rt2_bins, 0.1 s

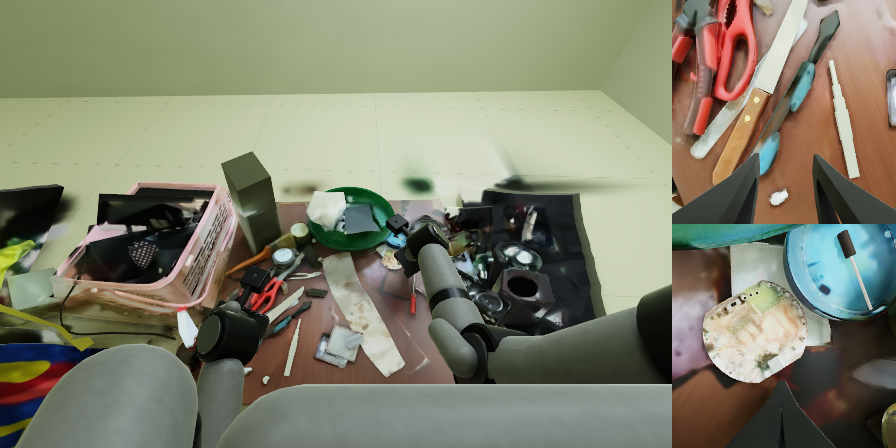R 592 -127 22, 38 10 -92, 54 -83 13, 0. L 374 223 96, 40 -16 -90, -37 -93 0, 33. Base. Camera 64 58 725, 69 0 -72, 0 -100 0

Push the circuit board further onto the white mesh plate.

0 128 128 128 128 128 128 255 128 128 128 128 128 128 157 128 128 128
